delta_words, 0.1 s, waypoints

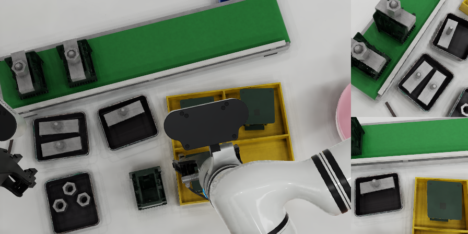R 45 856 152, -9 93 35, 97 0 25, 61. L -226 835 131, 17 97 18, 74 0 -67, 24. Camera 950, 0 97 24, 100 0 0

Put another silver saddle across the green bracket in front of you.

R right 51 down 3 away 24 tipaway 11 ccw 1 tipleft 3 open 1 L right 42 down 11 away 28 tipaway 0 close 1
